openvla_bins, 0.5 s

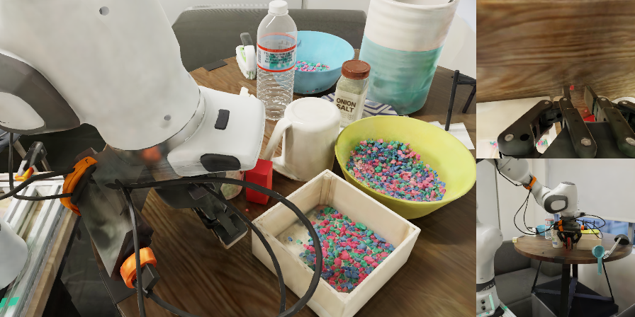R -18 89 483, 25 60 76, -56 -55 62, 27. Camera 407, -3 -75 -66

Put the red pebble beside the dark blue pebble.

128 128 128 128 128 128 76
